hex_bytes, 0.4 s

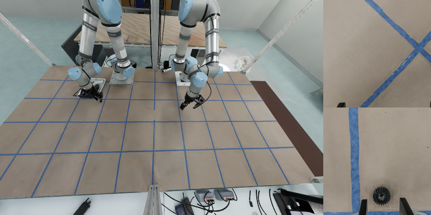R -543 765 513, 0 100 0, -100 0 -3, 38. L 238 672 406, 0 100 0, -71 0 -70, 88. Camera 805, 5 86 50, 100 -6 0

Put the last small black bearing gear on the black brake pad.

8038038AE80080080093380080080080080080000F
